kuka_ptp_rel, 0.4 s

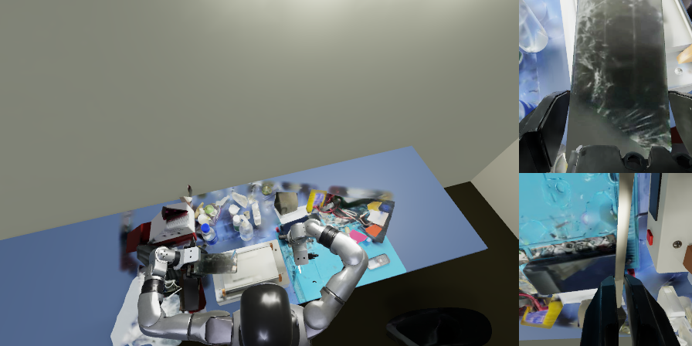R joints -110 -64 99 -3 -10 -42 58, 280 -118 141, 18 1 -98, -9 100 -1, 7. L joints -27 93 -28 11 -49 -13 -84, 224 209 143, 0 -72 -70, -100 3 -4, 72. Camera -87 11 1150, 56 -2 -82, -6 -100 -2

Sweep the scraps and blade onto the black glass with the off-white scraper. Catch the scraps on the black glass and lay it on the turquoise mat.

R: PTP_REL {A1 3.96, A2 -3.56, A3 -2.92, A4 2.61, A5 -5.13, A6 -6.76, A7 -2.53}
R: GRIP(0.0)
L: PTP_REL {A1 -3.91, A2 -1.16, A3 -1.63, A4 -6.33, A5 1.44, A6 6.16, A7 3.24}
L: GRIP(59.7)
